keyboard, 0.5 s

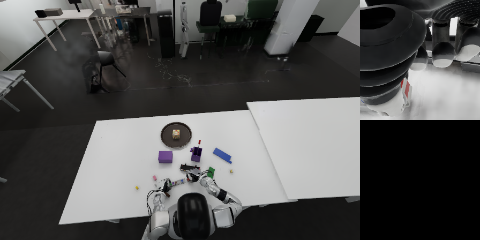R 42 1038 331, -43 87 -23, 46 0 -89, 18, tips -6 -84 130, -7 -115 130, 4 -79 86, 19 -84 84, 33 -87 74. L -84 1045 298, 55 81 20, -29 -3 96, 18, tips -10 82 132, -13 113 133, -1 79 85, 14 83 83, 28 83 77. Camera 1062, -1 77 64, 100 2 0

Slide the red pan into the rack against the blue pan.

R> a4 f3 w1 x18 L> x18
